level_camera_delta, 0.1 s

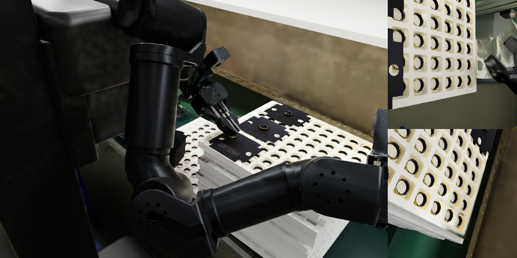R 339 445 500, 27 57 78, 94 2 -33, 107. L 96 432 667, 58 57 -58, -71 0 -71, 6. Camera 707, 0 54 84, 100 0 0

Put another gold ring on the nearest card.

L505511493500501501507
